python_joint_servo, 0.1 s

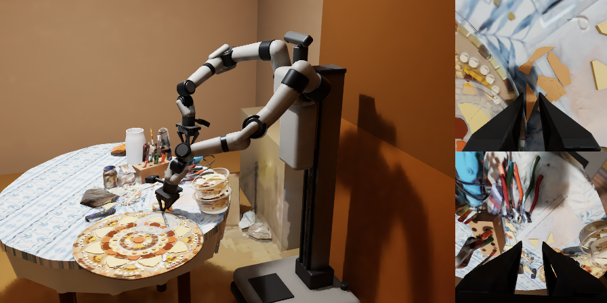R joints -69 53 -74 -95 -79 -62 -20, 404 -211 181, 8 4 -100, -39 92 1, 32. L joints -35 -7 -29 -46 -18 49 -40, 569 23 13, 19 -24 -95, -78 -63 0, 25. Camera 922 1696 870, -33 -88 -34, -94 35 0
right.servo_j([-1.210, 0.929, -1.293, -1.650, -1.379, -1.089, -0.348])
right.gripper.move(0.032)
left.servo_j([-0.611, -0.121, -0.500, -0.796, -0.306, 0.854, -0.698])
left.gripper.move(0.025)

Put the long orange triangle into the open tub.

right.gripper.move(0.033)
left.servo_j([-0.607, -0.118, -0.509, -0.800, -0.305, 0.851, -0.699])
left.gripper.move(0.012)
